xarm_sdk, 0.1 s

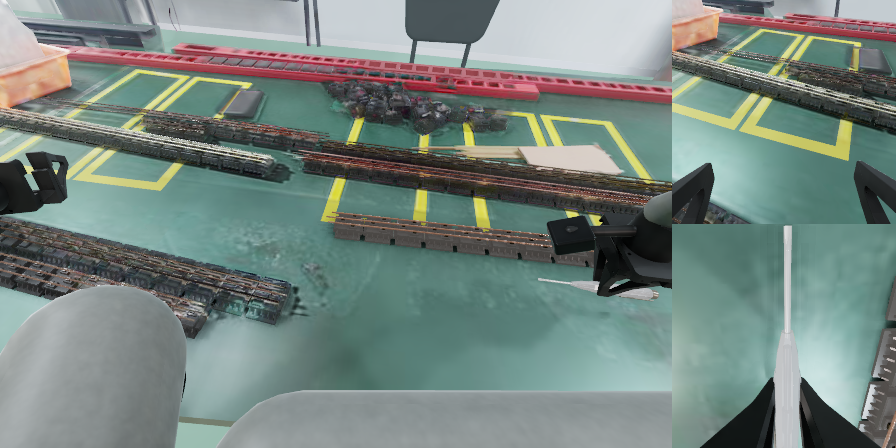R 327 -317 52, 1 -1 -100, 99 -17 1, 14. L 455 501 159, 95 17 -26, 18 -98 -1, 89. Base. Camera 65 59 442, 70 0 -72, 0 -100 0
right.set_servo_cartesian([327.1, -316.8, 51.9, 179.3, 0.5, 80.4])
right.set_gripper_position(133)
left.set_servo_cartesian([455.4, 501.3, 159.1, -178.2, -74.7, 8.4])
left.set_gripper_position(840)
base.move(0.0, 0.0, 0.0)

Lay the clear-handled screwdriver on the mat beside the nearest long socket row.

right.set_servo_cartesian([323.7, -318.4, 34.0, 179.5, 0.4, 80.4])
right.set_gripper_position(0)
left.set_servo_cartesian([455.2, 501.5, 159.1, -177.9, -74.7, 8.2])
